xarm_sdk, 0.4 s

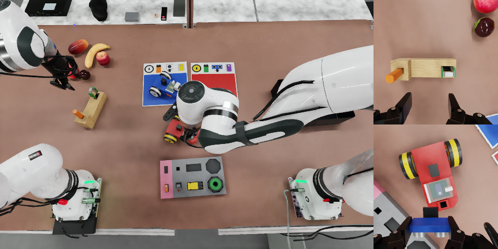R 204 7 152, 2 -1 -100, 81 -59 2, 57. L 412 516 233, 0 0 -100, 97 -26 0, 57. Camera -56 18 936, 36 1 -93, 0 -100 -2
right.set_servo_cartesian([203.8, 7.2, 152.0, 178.7, -0.1, 54.0])
right.set_gripper_position(538)
left.set_servo_cartesian([412.4, 516.2, 233.5, 180.0, 0.1, 75.1])
left.set_gripper_position(544)

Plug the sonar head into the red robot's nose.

right.set_servo_cartesian([228.8, -8.5, 128.2, 180.6, 0.0, 68.6])
right.set_gripper_position(155)
left.set_servo_cartesian([412.4, 516.0, 233.5, 180.0, 0.1, 75.1])
left.set_gripper_position(548)
